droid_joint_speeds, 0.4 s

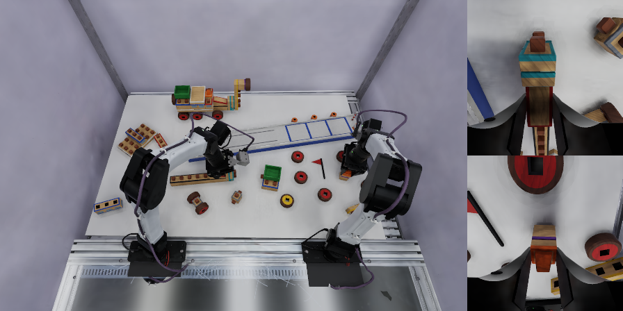R joints -20 99 65 -46 -2 -5, 295 -410 45, 19 -4 -98, -26 -97 -1, 31. L joints -33 107 75 -50 14 51, 289 101 50, 0 -29 -96, -100 -10 3, 31. Camera -173 15 960, 51 2 -86, 1 -100 -2

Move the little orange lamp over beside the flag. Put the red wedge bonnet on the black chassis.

[0.00, 0.00, 0.00, 0.00, 0.00, 0.00, 1.00, 0.00, 0.00, 0.00, 0.00, 0.00, 0.00, 1.00]
